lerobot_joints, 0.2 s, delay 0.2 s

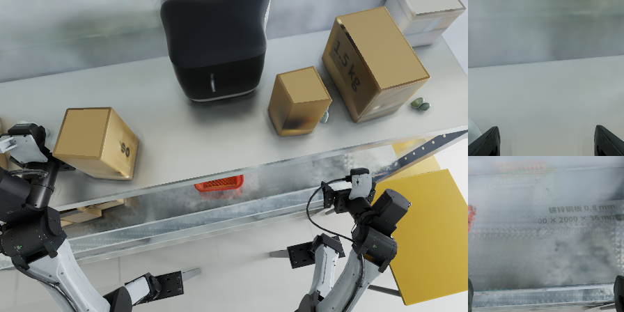R joints -42 39 64 -68 -33 -25, 188 -356 222, 82 -1 -57, -3 -100 -3, 98. L joints 14 85 120 -45 21 4, 392 345 457, 98 -13 -16, -14 -99 -1, 66. Camera 50 1 983, 35 -7 -93, -20 -98 0
{"right_j1.pos": -42.4, "right_j2.pos": 39.0, "right_j3.pos": 64.3, "right_j4.pos": -67.7, "right_j5.pos": -33.3, "right_j6.pos": -24.7, "right_grip.pos": 100, "left_j1.pos": 14.1, "left_j2.pos": 84.7, "left_j3.pos": 120.3, "left_j4.pos": -45.1, "left_j5.pos": 21.5, "left_j6.pos": 4.0, "left_grip.pos": 67}

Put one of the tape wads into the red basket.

{"right_j1.pos": -42.4, "right_j2.pos": 39.0, "right_j3.pos": 64.3, "right_j4.pos": -67.7, "right_j5.pos": -33.3, "right_j6.pos": -24.7, "right_grip.pos": 100, "left_j1.pos": 16.0, "left_j2.pos": 78.8, "left_j3.pos": 117.6, "left_j4.pos": -50.1, "left_j5.pos": 11.3, "left_j6.pos": 2.0, "left_grip.pos": 68}
